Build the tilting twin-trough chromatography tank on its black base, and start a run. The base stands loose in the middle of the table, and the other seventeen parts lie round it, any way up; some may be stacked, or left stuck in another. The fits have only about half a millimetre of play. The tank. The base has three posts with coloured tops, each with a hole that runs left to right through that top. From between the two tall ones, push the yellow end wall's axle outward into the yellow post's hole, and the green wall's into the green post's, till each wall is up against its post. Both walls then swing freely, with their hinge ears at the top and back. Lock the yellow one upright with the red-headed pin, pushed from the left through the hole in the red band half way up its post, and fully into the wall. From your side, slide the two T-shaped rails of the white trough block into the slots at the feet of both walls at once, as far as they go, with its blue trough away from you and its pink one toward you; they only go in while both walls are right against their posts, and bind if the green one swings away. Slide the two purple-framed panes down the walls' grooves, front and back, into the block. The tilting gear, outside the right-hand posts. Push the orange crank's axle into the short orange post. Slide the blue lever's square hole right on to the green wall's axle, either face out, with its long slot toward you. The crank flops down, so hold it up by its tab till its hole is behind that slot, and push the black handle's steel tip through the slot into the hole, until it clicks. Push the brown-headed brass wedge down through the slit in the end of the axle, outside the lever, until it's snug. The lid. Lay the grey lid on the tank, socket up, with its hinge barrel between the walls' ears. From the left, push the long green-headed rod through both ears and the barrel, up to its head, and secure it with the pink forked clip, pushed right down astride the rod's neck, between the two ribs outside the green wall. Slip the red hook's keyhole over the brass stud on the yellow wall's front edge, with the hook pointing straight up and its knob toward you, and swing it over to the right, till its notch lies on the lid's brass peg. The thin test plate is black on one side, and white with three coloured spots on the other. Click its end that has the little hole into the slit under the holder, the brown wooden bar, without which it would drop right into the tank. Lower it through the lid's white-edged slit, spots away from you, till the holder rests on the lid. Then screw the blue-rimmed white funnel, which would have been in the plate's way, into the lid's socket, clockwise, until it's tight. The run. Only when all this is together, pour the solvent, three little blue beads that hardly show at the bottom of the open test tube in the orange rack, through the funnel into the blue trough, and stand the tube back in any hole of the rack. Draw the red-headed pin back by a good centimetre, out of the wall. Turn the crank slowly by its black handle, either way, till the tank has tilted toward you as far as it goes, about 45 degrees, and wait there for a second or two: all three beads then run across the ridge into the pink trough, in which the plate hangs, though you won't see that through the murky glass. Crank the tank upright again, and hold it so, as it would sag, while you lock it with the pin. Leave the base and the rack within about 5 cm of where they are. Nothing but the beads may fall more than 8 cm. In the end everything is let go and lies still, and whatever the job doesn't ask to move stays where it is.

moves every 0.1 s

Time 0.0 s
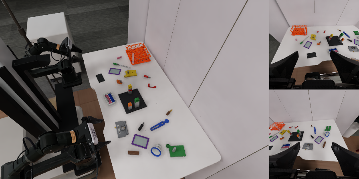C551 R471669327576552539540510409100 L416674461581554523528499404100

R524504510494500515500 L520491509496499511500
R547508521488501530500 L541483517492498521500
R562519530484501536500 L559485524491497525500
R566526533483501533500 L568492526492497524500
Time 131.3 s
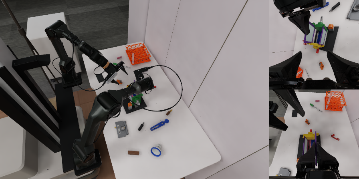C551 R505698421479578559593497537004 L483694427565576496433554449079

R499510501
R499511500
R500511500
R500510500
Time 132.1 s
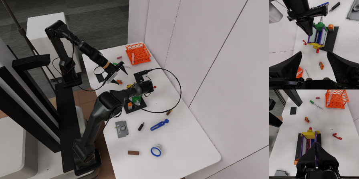C551 R505705421479578559593497537004 L483694427565576496433554449079

R500507500
R500507500
R500508501
R500508501
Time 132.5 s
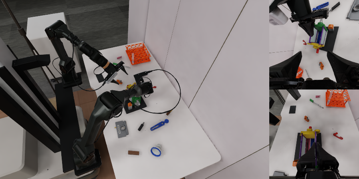C551 R505707421479578559593497537004 L483694427565576496433554449079

R500509500
R500509500
R500509500
R501509500
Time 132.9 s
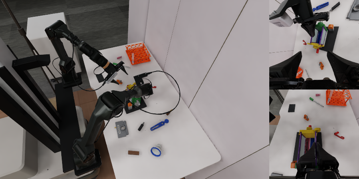C551 R505710421479578559593497537004 L483694427565576496433554449079

R500509500
R500507500
R500504500
R500504500
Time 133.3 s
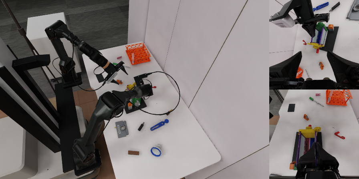C551 R505711422479578559593497537004 L483694427565576496433554449079

R499504500
R499504500
R500504500
R499504500
R499504500
R500504500
R500500500
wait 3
R501500500500500500514
R501500500500500500509
R501500500500500499505
hold
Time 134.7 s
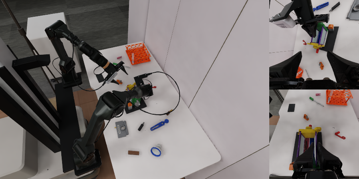C551 R505712422479578559593497537013 L483694427565576496433554449079

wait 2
R502492494
R504484489
R507474480
R509464473
R505470480
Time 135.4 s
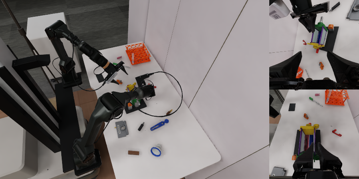C551 R508707417480578559593496537013 L483694427565576496433554449079

R500479489
R498488497
R497490499
R497490500
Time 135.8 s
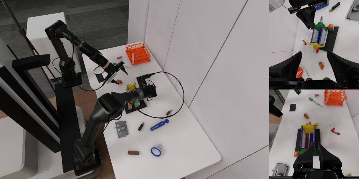C551 R509704414480578559593496537013 L483694427565576496433554449079

R497490500
R497491500
R499494500
R500497500
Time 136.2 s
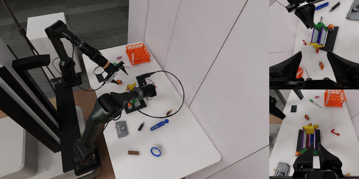C551 R509702414480578559593496537013 L483694427565576496433554449079

hold
hold
hold
R517492489495514501534
R535485478489527502534
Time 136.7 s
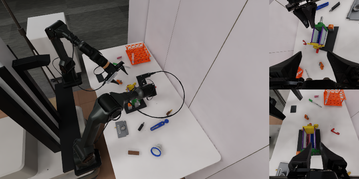C551 R509702414480578559594497535025 L483694427565576496433554449079

R547489468485538503520
R554496461484544504500
R553508458484546505500
R552515457485546505500
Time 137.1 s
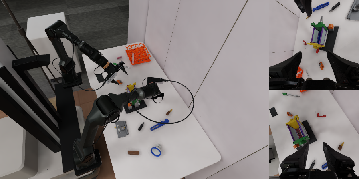C551 R523700402498588547600506492045 L483694427565576496433554449079

R549522456486546504500
R548528455486546504500
R544539453486546504500
R540546451486546504500
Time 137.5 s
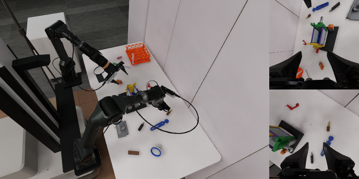C551 R539709385513596526579506438045 L483694427565576496433554449079

R533553451486542504500
R526559453486538504500
R516543469490524503500
R509525484495512501500
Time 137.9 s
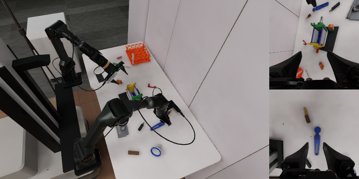C551 R546724371514599506550498413045 L483694427565576496433554449079

R505510495499503499500
R504505499
R504505500
R504505500
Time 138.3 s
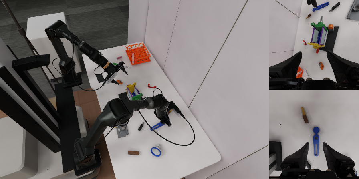C551 R547725371515599506548498412045 L483694427565576496433554449079

R502505499
R501504499
R500503498
R500502499
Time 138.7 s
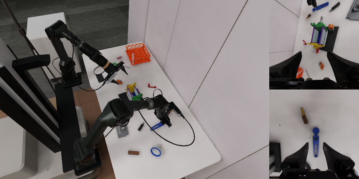C551 R548726370515599506548498412045 L483694427565576496433554449079

hold
hold
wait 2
R502508501
R503514501
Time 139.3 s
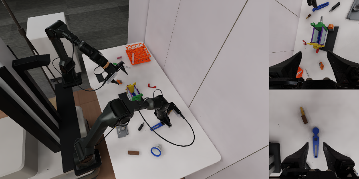C551 R548727370515599505548498412045 L483694427565576496433554449079

R504518501
R504516501499500499500
R503513501
R502507501
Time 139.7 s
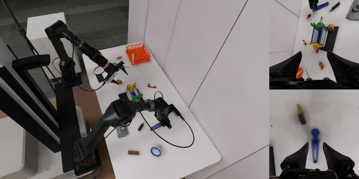C551 R549733370515599504549496413045 L483694427565576496433554449079

R501506502
R501506502
R501508502
R502508502
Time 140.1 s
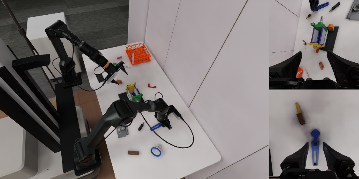C551 R549735370515599504549496413045 L483694427565576496433554449079

R502507502
R501503502
R501500502
R502499502
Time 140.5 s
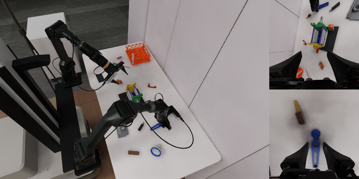C551 R549737370515599504549496413045 L483694427565576496433554449079

R502499502
R502499502
R502499502
R501499502
R501499502
R501499501
hold
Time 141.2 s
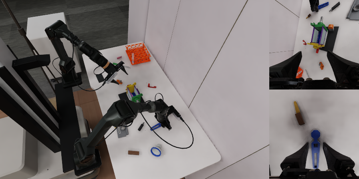C551 R549737371516599504548496413045 L483694427565576496433554449079

R500499501500500500460
R500499501500500500460
R500499500500500500469
R500499499500500500475
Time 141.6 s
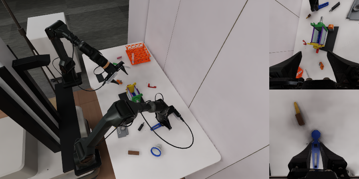C551 R550736371516599504548496413025 L483694427565576496433554449079

R500500499500500500475
R499500500500500500475
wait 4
R499488501 L486500520492486504460
R498476502501499500490 L472500540483473508460
R488456511506499498490 L457505550476462513460
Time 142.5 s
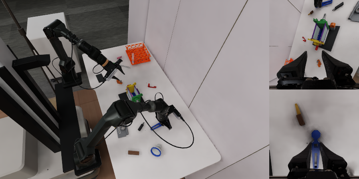C551 R550733371516599505548496412025 L479693434562578498440546435039

R480440521512498496490 L448510549472458516478
R469433530517498496490 L444514537470459517491
R462432535519498497490 L442516527469460516500
R456435534518499499490 L443516515468461516500
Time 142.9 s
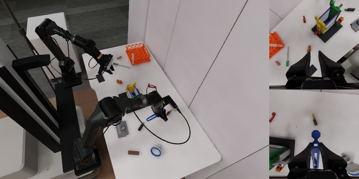C551 R541712378521596520549508413025 L462697446549587497473513405024

R452437533518500500490 L444516507467461515500
R443445530516501505490 L448514497465463514500
R436451528514502510490 L451513490464464513500
R426468526509502517490 L458510482462465512500
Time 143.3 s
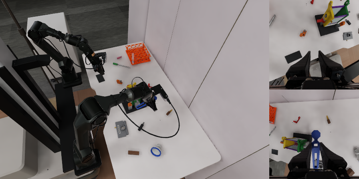C551 R524694388518591536547524415025 L446701446540590483515475404024

R419482524505502522490 L463507477461465511500
R416502521500503527490 L471504473460466509500
R415515518497504529490 L477501471460467508500
R418526516494505530490 L486499478472478505500
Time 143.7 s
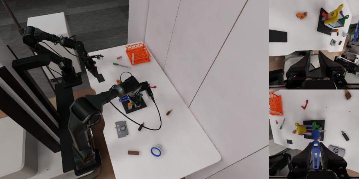C551 R500695394496593536535536413025 L438702440542583463551445434024

R420531516493506529490 L492498486484489503500
R423536518492509529490 L496498493494496501500
R424540519491511530490 L497499495497499501500
R427541525491515530490 L497500496
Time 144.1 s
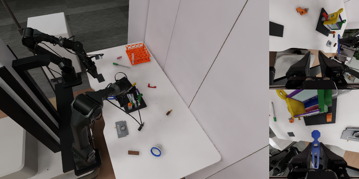C551 R475707400471591530516535408025 L438702438544580460556441442024

R431540532493519529490 L497500497
R442537546495526527490 L497500497
R451533556497531526490 L497500497
R468525569501536524490 L498500498
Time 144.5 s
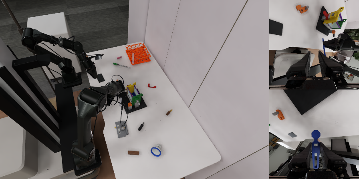C551 R457721413455582535480529406025 L437702438543580459556440443024

R482517578504538522490
R493507557504527515490
R497501531503515508490
R497498511501505504490
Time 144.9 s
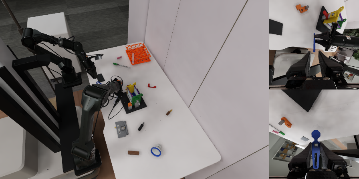C551 R454725428457575550451527417025 L437702437543580459556440443024

R496498505
R496499504
R495499503
R496499502
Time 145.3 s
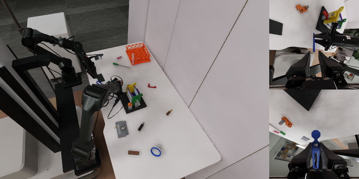C551 R454725429456574551450527418025 L437702437544580459556440443024

R497499501
R498499501
hold
hold
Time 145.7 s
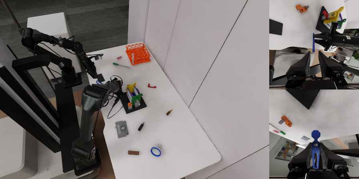C551 R453725429456574551450527418025 L437702437544580459556440443024

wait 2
L505508497
L509514495500501499500
L510515495
L511515497
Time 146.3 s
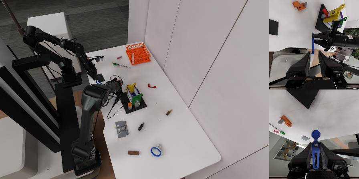C551 R453725429456574551450527418025 L438704435544579457555439443024

L510514497
L508513498
L507511498
L505509499
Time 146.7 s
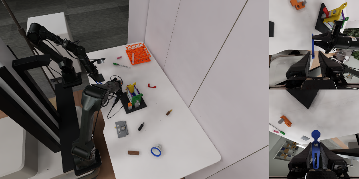C551 R453725429456574551450527418026 L440707434545578457554438444024

L505509499
L505509499
L505510498
L504508499
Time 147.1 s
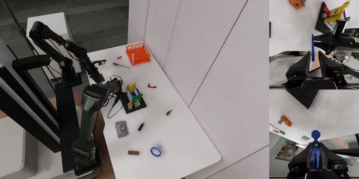C551 R453725429456574551450527418026 L442710433544579457555438444024

L502506500
L501504502
L500504501
L500504501
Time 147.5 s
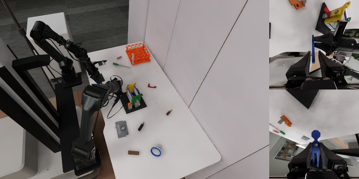C551 R453725429456574551450527418026 L442710433545579458555438444024

L500504501
L500503501
L500502501
hold
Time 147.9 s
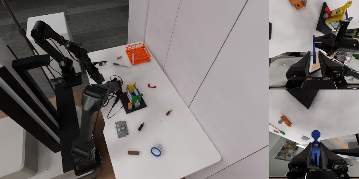C551 R453725429456574551450527418026 L442711433544580458555439443024

L500500500500501500476
L500500500500501500476
L500500500500500500489
L500500500500500500493
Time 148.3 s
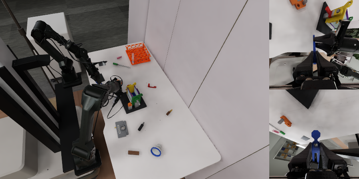C551 R453725429456574551450527418026 L442711433544580458555440442008

L500499500500500500493
L500499500500500500493
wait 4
R500500500500500500514
R501500500500500500512
R501500500501500500510
hold
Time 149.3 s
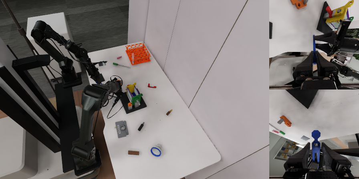C551 R453725429456574551450527418036 L442712433543580458556440443008

hold
hold
R507492492
R513482485
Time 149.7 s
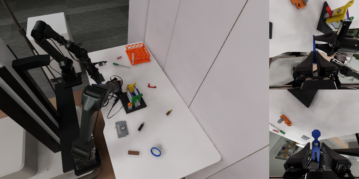C551 R453724429455573551450527418036 L442712433543580458556440443008

R511483486
R509489491
R504496495
R501499496
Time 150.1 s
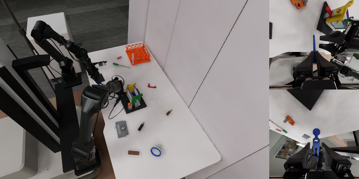C551 R456720427455573552450528418036 L442712433543580458555440442008

R500499497
R501499497
R501498498
R501499499
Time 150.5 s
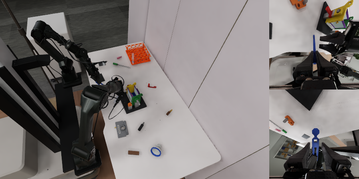C551 R455720426455573551450527418036 L442711433543580458555440442008

hold
hold
hold
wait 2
R495481482504486492488
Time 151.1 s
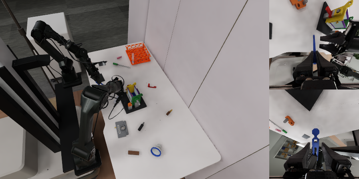C551 R456719426455573551451528417034 L442711433543580458555440442008

R490462464509472484488
R503459455503471478493 L501499502510512495493
R518465456496479474500 L502499504520524490493
R538478490492507479500 L505496507528533486493
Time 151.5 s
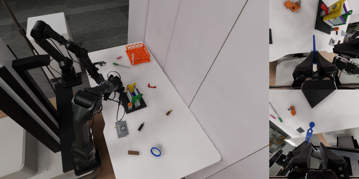C551 R458707413460582541481536409025 L442711433542582460542444429008

R551483525494529485500 L507495511532535484493
R560477531494542493500 L513491512533535481493
R566471522493545498500 L516488512533534480493
R546481509495530500500 L521483509532534478493
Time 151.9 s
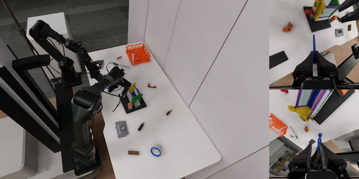C551 R476698419486588545449533421025 L445708435544585471498469405008

R525493502496516501500 L524479508532533477493
R507503500498505501500 L527473504531533475493
R501504502 L529469501531532474493
R500502504 L530463496530532473493
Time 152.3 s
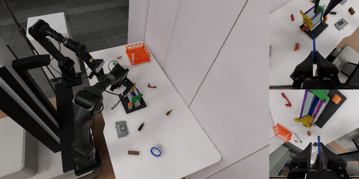C551 R480697418489589544441529425025 L452700436555581480458507410008

R500502504 L531459492529532472493
R500502504 L522470494519521480493
R500500503 L513483497510511488493
R500499502 L506493499503503494493
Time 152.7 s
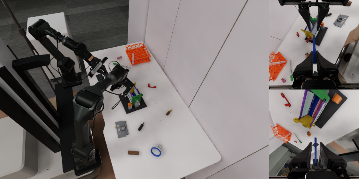C551 R480698418489589543441529425025 L458693435565574482442533425008

R500499502 L505496499501501497493
L504496499
L504496499
L504497499
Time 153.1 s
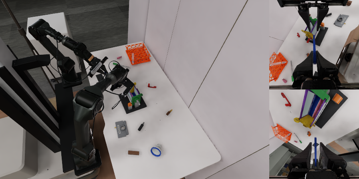C551 R480697419489589543441529425025 L458692435566573482442534426008

L503497499
L502498499
hold
hold
